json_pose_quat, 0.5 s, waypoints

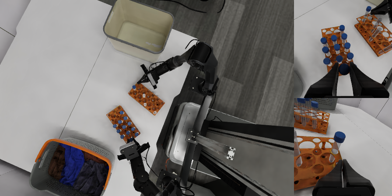R 384 -178 71, 62 67 -40, 78 -55 28, 0. L 289 145 176, 48 -48 -73, -70 -71 0, 20. Camera 270 8 1033, 3 -12 -99, -92 -39 1
{"right": {"position": [0.384, -0.178, 0.071], "rotation": [0.138, -0.704, -0.452, -0.530], "gripper": 0.000}, "left": {"position": [0.289, 0.145, 0.176], "rotation": [0.140, 0.861, -0.354, 0.336], "gripper": 0.020}}

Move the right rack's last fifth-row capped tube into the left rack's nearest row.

{"right": {"position": [0.380, -0.180, 0.061], "rotation": [0.139, -0.715, -0.452, -0.516]}, "left": {"position": [0.290, 0.145, 0.169], "rotation": [0.139, 0.861, -0.353, 0.338], "gripper": 0.008}}
